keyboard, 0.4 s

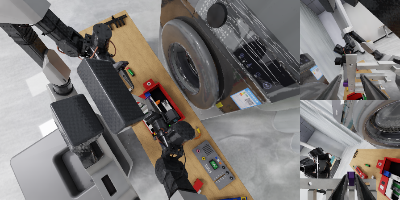R -4 537 121, -38 29 88, 55 83 -4, 9. L -79 489 154, 62 15 -77, -73 49 -48, 33. Camera 1167, 0 97 23, 100 0 0

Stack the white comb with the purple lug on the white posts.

R> x9 L> a7 r2 w9
